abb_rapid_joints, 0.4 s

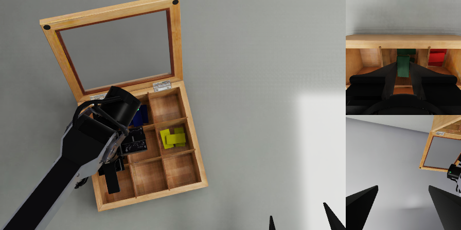R joints 15 3 2 -2 2 -7, 234 -236 223, 98 22 -5, -22 97 -12, 88. L joints -29 124 94 -59 -1 49, 358 93 63, 0 0 -100, 98 21 0, 21. Camera 297 -3 869, 17 -4 -98, -2 -100 4
T_ROB_R: MoveAbsJ [14.5,3.1,2.1,-1.8,2.4,-6.6], vmax, fine, tool0;
T_ROB_R: g_MoveTo 87.8;
T_ROB_L: MoveAbsJ [-28.7,124.4,93.9,-59.2,-0.7,48.9], vmax, fine, tool0;
T_ROB_L: g_MoveTo 21.0;

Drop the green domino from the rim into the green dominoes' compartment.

T_ROB_R: MoveAbsJ [16.4,6.6,2.6,-0.4,3.7,-5.6], vmax, fine, tool0;
T_ROB_R: g_MoveTo 48.2;
T_ROB_L: MoveAbsJ [-28.7,124.4,93.5,-59.0,-0.7,49.2], vmax, fine, tool0;
T_ROB_L: g_MoveTo 34.3;
